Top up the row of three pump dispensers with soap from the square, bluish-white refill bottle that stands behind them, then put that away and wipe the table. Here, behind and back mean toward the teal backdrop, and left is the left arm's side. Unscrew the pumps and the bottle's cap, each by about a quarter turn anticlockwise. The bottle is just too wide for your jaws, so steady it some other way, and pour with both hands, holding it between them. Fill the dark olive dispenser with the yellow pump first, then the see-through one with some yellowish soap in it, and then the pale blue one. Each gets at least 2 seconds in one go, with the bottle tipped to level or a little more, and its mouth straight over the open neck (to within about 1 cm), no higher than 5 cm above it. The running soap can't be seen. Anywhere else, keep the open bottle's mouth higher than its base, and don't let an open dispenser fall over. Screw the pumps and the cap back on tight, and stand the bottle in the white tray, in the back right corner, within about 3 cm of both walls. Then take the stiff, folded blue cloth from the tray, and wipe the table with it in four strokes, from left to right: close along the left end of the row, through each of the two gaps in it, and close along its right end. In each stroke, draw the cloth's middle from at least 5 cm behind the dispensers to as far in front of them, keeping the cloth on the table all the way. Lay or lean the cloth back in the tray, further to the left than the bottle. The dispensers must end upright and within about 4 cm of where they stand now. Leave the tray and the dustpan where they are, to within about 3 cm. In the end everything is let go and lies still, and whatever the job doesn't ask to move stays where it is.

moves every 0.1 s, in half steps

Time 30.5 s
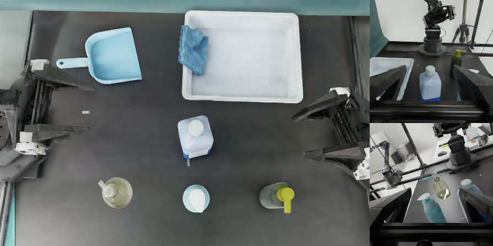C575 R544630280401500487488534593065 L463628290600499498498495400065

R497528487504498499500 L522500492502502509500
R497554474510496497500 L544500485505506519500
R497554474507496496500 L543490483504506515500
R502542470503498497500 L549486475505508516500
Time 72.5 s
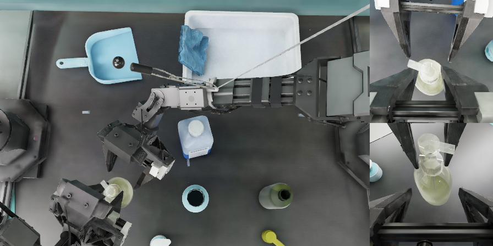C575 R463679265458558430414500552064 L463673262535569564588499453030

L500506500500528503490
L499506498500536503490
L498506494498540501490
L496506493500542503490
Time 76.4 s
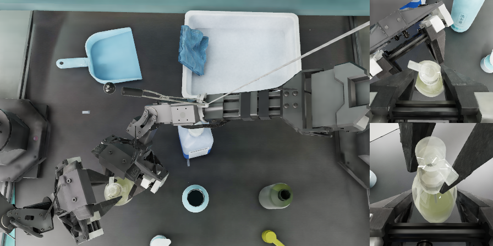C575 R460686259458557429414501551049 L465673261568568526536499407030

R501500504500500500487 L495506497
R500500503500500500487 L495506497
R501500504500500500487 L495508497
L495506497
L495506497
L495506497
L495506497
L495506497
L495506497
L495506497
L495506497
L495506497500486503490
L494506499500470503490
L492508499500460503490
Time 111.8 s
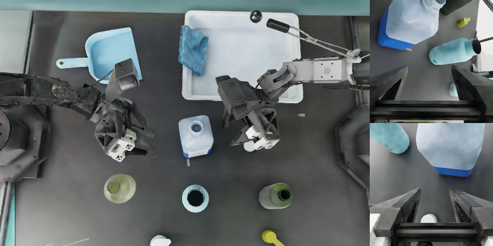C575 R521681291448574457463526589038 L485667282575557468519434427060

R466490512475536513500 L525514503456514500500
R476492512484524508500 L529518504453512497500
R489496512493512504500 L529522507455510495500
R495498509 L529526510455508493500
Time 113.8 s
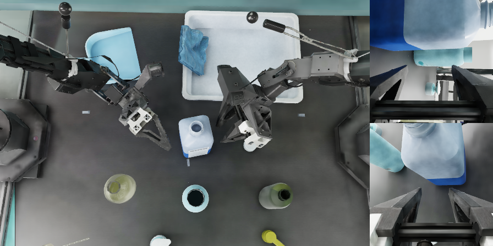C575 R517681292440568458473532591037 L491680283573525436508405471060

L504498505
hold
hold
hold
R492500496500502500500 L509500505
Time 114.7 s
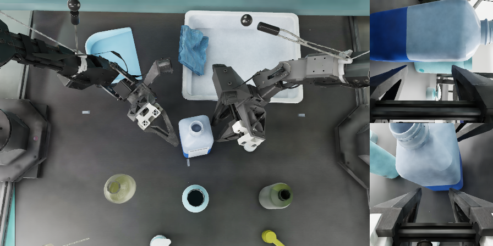C575 R514681293439569461477532592037 L496680286572524435507404472060

R487502490 L515500503
R480492488500500503500 L514494507500498497500
R475482485499498506500 L516492513
R473478483501498507500 L519488520500494497500
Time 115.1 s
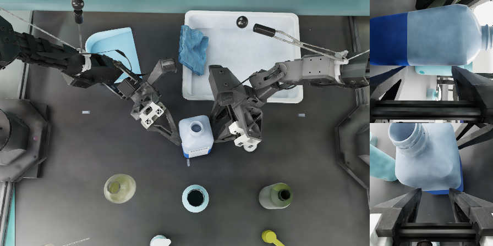C575 R513681292439569460476532592037 L497680286571524434506404472060

R471474480499498508500 L524484529501488494500
R468470480500498510500 L529478536499484493500
R465466477499498511500 L533476543499482493500
R465458477500498513500 L534466545500482490500
R465452477500498513500 L535458543501482489500
R465440477501498514500 L535448543501482489500
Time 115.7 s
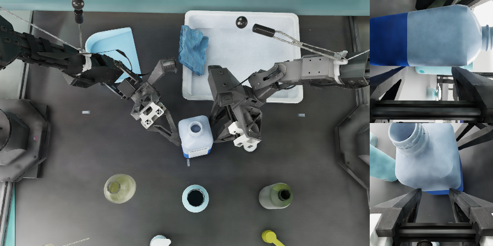C575 R512681292439569461476532592037 L497680286571524434506404471060

R465428477500498516500 L535438543500482487500
R465422477500498516500 L535428543501482486500
R465418477500498516500 L534426542503484487500
R465428477500498516500 L534436545503482487500
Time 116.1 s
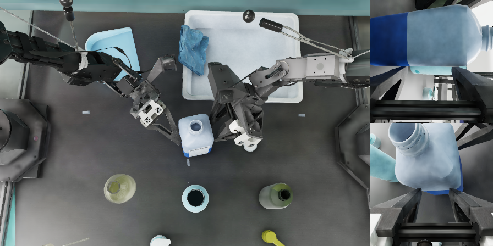C575 R512677292439569461476532592037 L497677286571524434506404471060

R465438477501498517500 L533446543503482487500
R465444477500498516500 L534452545501482489500
R465446477500498516500 L534454545501482489500
R465446477500498516500 L534456545501482489500
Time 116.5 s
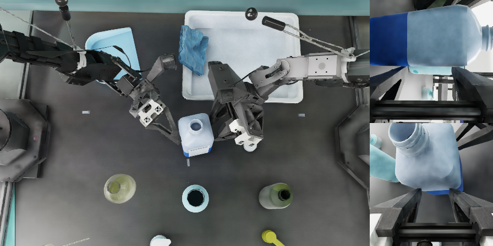C575 R512676292439569461476531592037 L497676286571525434506404471060

R465446477500498516500 L535456543500482487500
R465448477500498516500 L534456545501482489500
R465448477500498516500 L534454545501482489500
R477454475501500514500 L539446541503484487500
R487460472503502513500 L543438537507484486500
R496454473511504514500 L550430536514486489500
R501448473517504515500 L557424531520486489500
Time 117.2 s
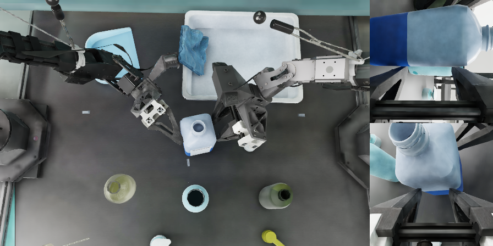C575 R514674292438570465477527594037 L498674285570529434507406467060

R507444477525506515500 L562422532528488490500
R511444478531506516500 L565420532532490492500
R513446481534508519500 L569422531536490491500
R513448484535506521500 L569424531535490489500
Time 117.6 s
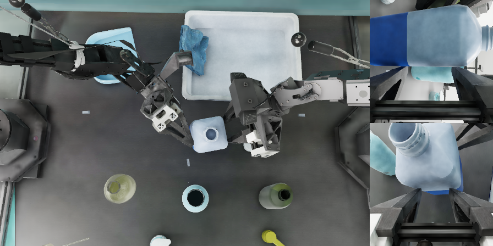C575 R520670291435573480479509597037 L504671285566543439509414450060

R513450484535504521500 L571426530537490488500
R510452484536504522500 L571424530537490488500
R509454480533500522500 L572428529538490487500
R498456481526496523500 L560436529527490486500
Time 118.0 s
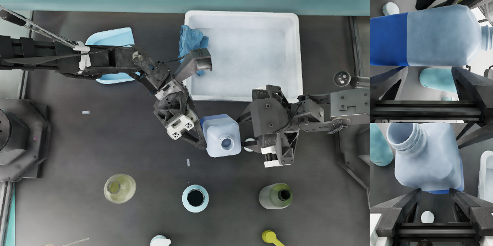C575 R526668290433574496484491598037 L510669285563556446509426434060

R498456478526494523500 L560438526527490486500
R504460476528492518500 L564436525530490486500
R500460474524492519500 L557440523523490487500
R504462473527490517500 L562442522524492485500
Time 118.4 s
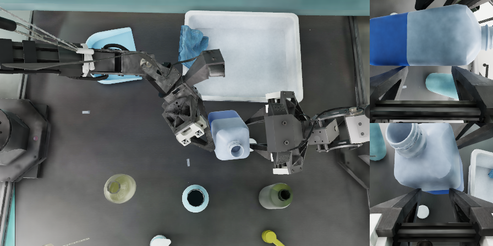C575 R530666289431572508487477597037 L514667285561564453509436424060

R513464474533490515500 L569440521530492486500
R518464472539490512500 L575436516534492485500
R521462472540492511500 L576432510536494484500
R523464474540492511500 L576430510537496482500
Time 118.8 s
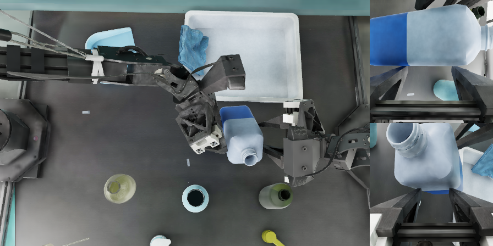C575 R537663288430567524490458590037 L520665284558573465508452413060

R523462474540492511500 L576430508537498482500
R523462474540494511500 L576428505536498481500
R523466474540494511500 L574426502538500480500
R523472474542494510500 L573424497538500480500
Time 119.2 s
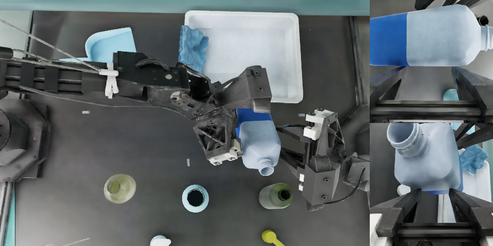C575 R544659286430560539493439579037 L527662283557580480505472404060

R521474472542494510500 L573426495536502481500
R523476471542494510500 L573426492535504479500
R520480474539494510500 L569432490534504478500
R517486476535494508500 L564434489528502477500
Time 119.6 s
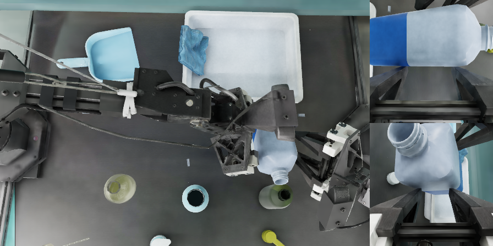C575 R551658283431550553495424565037 L534661282555583494502492400060

R512490480529494507500 L558436489522502477500
R502490483519494508500 L546436493512500477500
R497492484516492507500 L543440493511500478500
R497494484516492507500 L543440493509500477500
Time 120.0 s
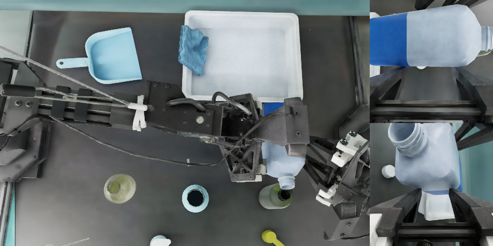C575 R555657282432544558495418557037 L538661281555584502500502400060

R499494483516492507500 L545440492511502476500
R499496483516492507500 L544440490512502477500
R494494487512492508500 L538440492508502478500
R491494486512492508500 L536438491507502477500
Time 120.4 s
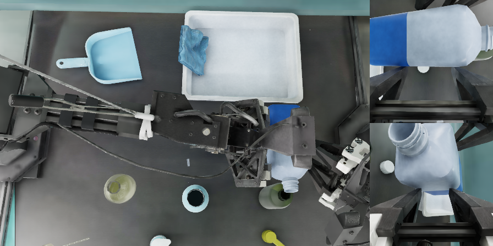C575 R557658281432540561496415552037 L540661280555583506499508400060

R493496488512492508500 L536440491507502477500
R491494489509492508500 L535440492505502478500
R488492489506490508500 L532436495502500477500
R485492491506490508500 L530436496499500477500
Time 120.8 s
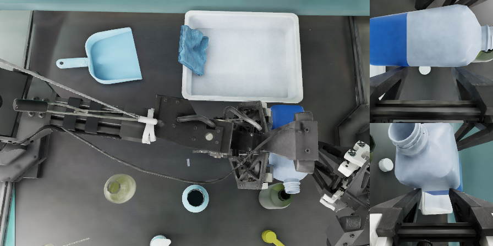C575 R558658280432539563496413549037 L541662280555583508499511401060

R485492491505490506500 L529436494499500477500
R485492491505490506500 L529436497499500477500
R485492491504490507500 L528438493499500477500
R484490493504490507500 L529436497499500477500
R485492491505490506500 L529434494499502477500
R480486488509488511500 L530434496504500476500
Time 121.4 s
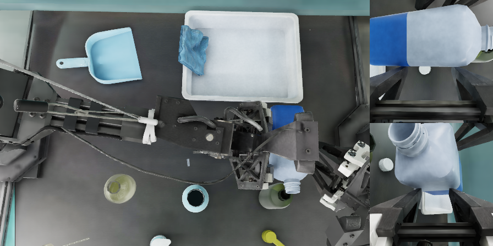C575 R558658280433538563496413549037 L541662280555583509499511401060

R475478482513486513500 L530434496508500475500
R474474480520486512500 L530430496518500475500
R472468479526486513500 L529426497524502475500
R472466479530486512500 L529426494527502476500
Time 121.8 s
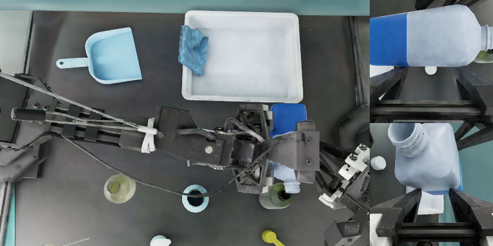C575 R558657280432531567496408539037 L541660281555581518499522402060

R473466476530486512500 L529424494529502476500
R474466475530486512500 L529426494528502477500
R474466475530486512500 L528424493528504477500
R474470475524484511500 L528428493522504477500
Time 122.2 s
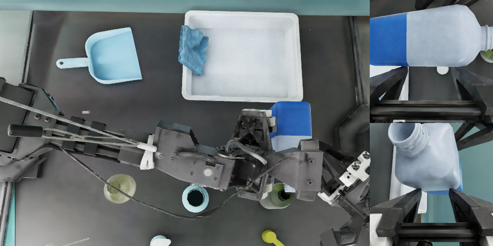C575 R558654280433520571496403523037 L541657281556577531499538408060

R474472475519484510500 L526432491518504478500
R474478475512484511500 L526436491511504478500
R474482475506484511500 L526440491505504478500
R474484477503484510500 L528444490502504477500
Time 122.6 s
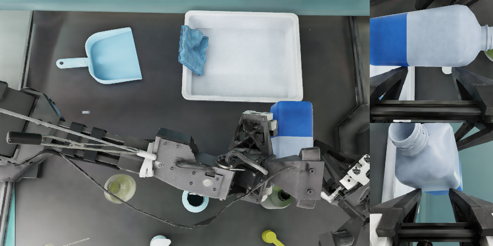C575 R558652280432516572496402518037 L541656281556575536499543410060

R475484476502484512500 L528444490502504477500
R474484477502484512500 L528444493501506479500
R475484476502486512500 L528444493501506479500
R474484477502486512500 L528442493499506477500
R475484479502486512500 L528442490499506477500
R474484477502484512500 L528444490501506479500
R474484477502484512500 L526444491501506479500
R475484479502484512500 L528444493501504479500
R475484479502484512500 L526446497502504477500
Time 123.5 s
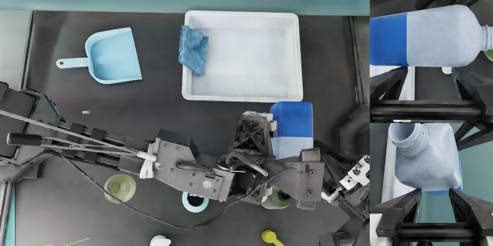C575 R558652280432515572496402517037 L541656281555575536500544410060

R474484477502484512500 L526444497502504477500
R475484479502484512500 L527444496502504477500
R475486479502484512500 L526446497501504479500
R475486479503484510500 L526446497501504479500
R475486479502484512500 L526444497502504477500
R475486476502484512500 L527444496501506479500
R475486476502484512500 L527446496501506479500
R475486479500484510500 L527444498501504479500
R475486479500484510500 L527446496501504479500
R475486476500484510500 L527446496501504479500
R475486479500484510500 L526444497502504477500
R475486479500484510500 L526444497501504479500
R475486479500484510500 L527444498501506479500
R475486479500484510500 L527442496502506477500
R476484481496484511500 L525444503497504477500
R476484481489486512500 L523446507492504478500
R476488483482486512500 L523446507484504477500
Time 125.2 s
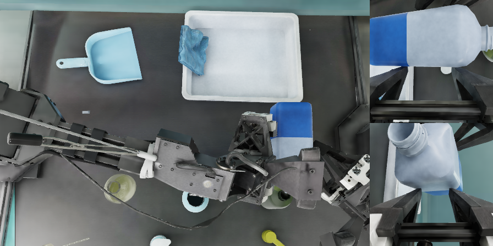C575 R558653280432518571496402520037 L541657281555576534500541409060

R475488485477488513500 L522446508477504478500
R475490485470488514500 L520446509471504477500
R475490485465490513500 L522448508467502478500
R473488483465490513500 L521448506464502478500
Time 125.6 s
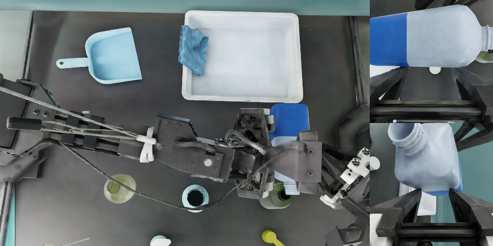C575 R558655279431530566495407537037 L541659280555581520500525403060

R470486483463492515500 L519444508463500476500
R459478482465492513500 L509438508464500475500
R448468483469492513500 L498430510468498474500
R427452487479490512500 L478420511477496472500
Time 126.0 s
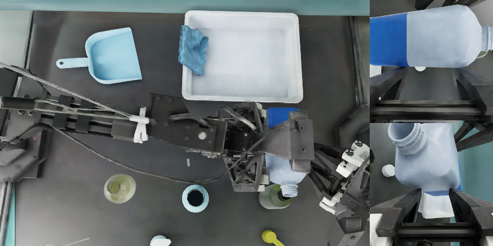C575 R554655278432543559494416554037 L538659278556583504500505400060

R411440490488488510500 L463414515484494471500
R427446490495490512500 L480418516491494474500
R421452492500490513500 L476420515497494471500
R408456492505490509500 L462420513502496470500
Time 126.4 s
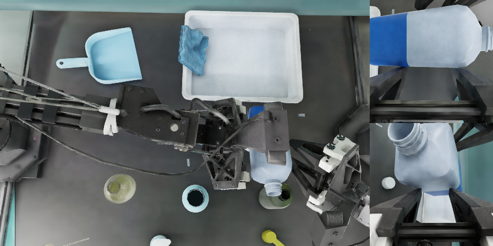C575 R545652279432547556492419558037 L529656278558582502502501400060

R414458493508490509500 L468426511503496472500
R410460491506488508500 L465428513503496472500
R400462491506488508500 L456432513502496470500
R411464492505488509500 L466432512502498470500
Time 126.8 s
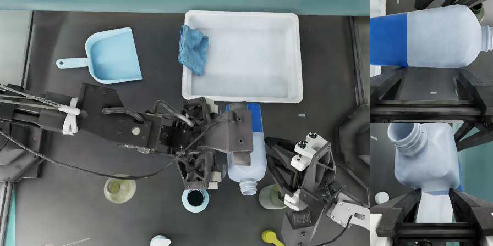C575 R534649279433548557488418556037 L517654279560580504503503400060

R408466492506488508500 L466434512502498470500
R400468491507486505500 L456438510502496470500
R411470490505488506500 L468438511502498470500
R409470489505488506500 L464440509502498470500
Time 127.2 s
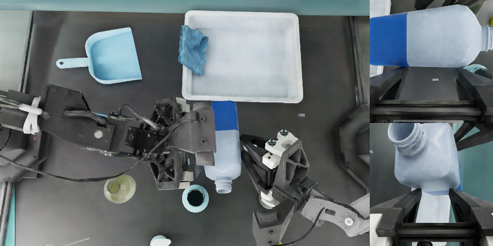C575 R523648280434549557485417554037 L506654279562578507505505400060

R400470489505486506500 L455444508502498470500
R411472490505486506500 L468442508503498472500
R411474490505488506500 L466444509503500472500
R403474489504488505500 L458448509503500472500
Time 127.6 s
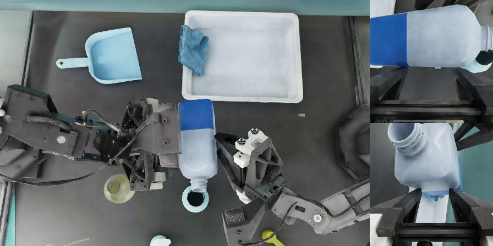C575 R511647281434550556481417552037 L495654279565575510507506400060

R415476487502488506500 L469448507501502473500
R412476487502488506500 L465450505501500473500
R405478485503486503500 L458452506503500472500
R416478483502486506500 L468452505503502475500
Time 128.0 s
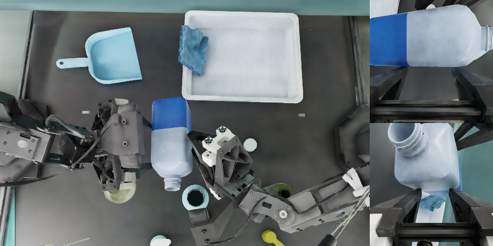C575 R500647281435551556478416550037 L484653280568573512510507401060

R414480483502486506500 L465458505504502476500
R404484483503486503500 L455460505505502475500
R415484482503486503500 L465462505505502478500
R417492480502486506500 L467470504505502478500
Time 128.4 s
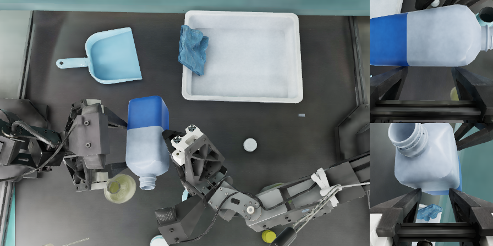C575 R489647282436552556474416548037 L473654280570570514511509401060

R408500479504486505500 L460482502505502478500
R423498478501488504500 L471480503505502478500
R427508477501488504500 L477488503505504478500
R431514479501486507500 L478496502506504479500
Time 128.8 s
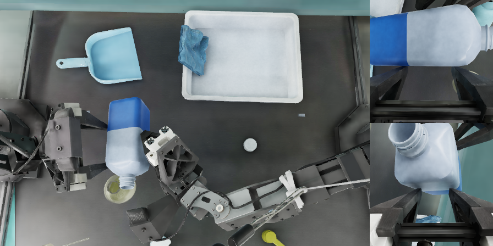C575 R479651282437553557472416547037 L463658281572567516513509401060

R431516479501486507500 L480498501505504481500
R450504476501486507500 L497484500506504482500
R457502476501486507500 L506482501506506482500
R459502475501488507500 L507484499506506482500
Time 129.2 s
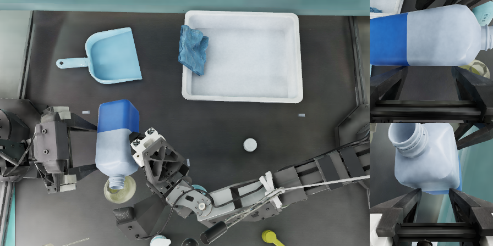C575 R473655283437553556470416546037 L458663281573566517514510402060

R457500476501488507500 L506486498505506483500
R461498475499488508500 L509482498505506483500
R463494474499486508500 L512480498505506483500
R466492474499486508500 L514476499505506483500
